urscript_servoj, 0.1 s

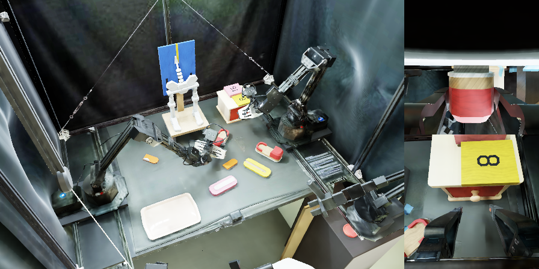R joints -1 -16 62 125 -59 -53, 153 -285 84, 70 0 -72, -1 -100 -1, 49. L joints -8 38 13 111 50 -142, 71 -99 36, 61 -71 -34, 76 65 0, 49. Camera -826 349 1153, 63 -26 -73, -38 -92 0
servoj([-0.0221, -0.2799, 1.0794, 2.1805, -1.0224, -0.9298]) # right
rq_move(55) # right
servoj([-0.1469, 0.6643, 0.2195, 1.9298, 0.8644, -2.4855]) # left
rq_move(52) # left

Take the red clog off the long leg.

servoj([-0.0587, -0.2517, 1.0902, 2.1373, -0.9766, -0.9112]) # right
rq_move(53) # right
rq_move(117) # left
